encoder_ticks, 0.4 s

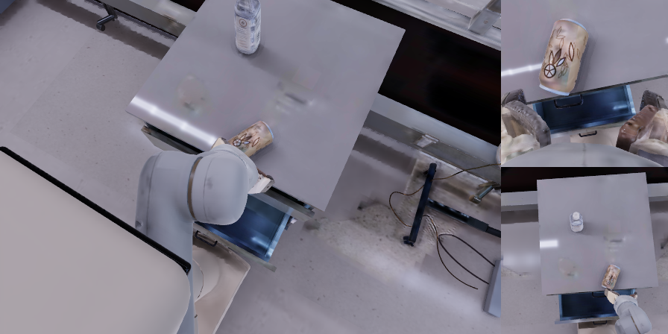R joints -46 -13 70 91 2 68 38, 338 -46 108, 46 2 -89, -16 -98 -11, 121. Camera 192 -141 657, 25 14 -96, 50 -87 0
1520,1900,2843,3087,2074,2822,2483,121

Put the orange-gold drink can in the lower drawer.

1561,1954,2927,3037,1945,2902,2604,122
